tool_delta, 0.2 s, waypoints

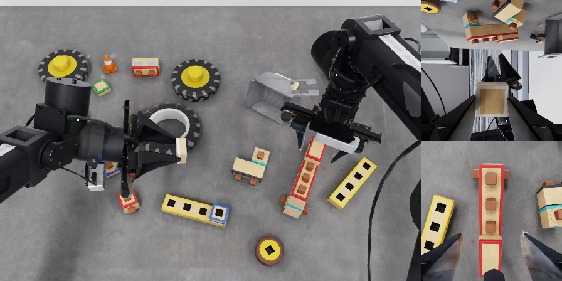R 203 605 339, -10 97 -22, -91 0 42, 58. L -55 533 300, 93 35 9, -10 1 100, 31. Camera 716, 1 86 51, 100 -1 0

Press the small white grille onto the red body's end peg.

R483499507500501501501 L500500500500500500469
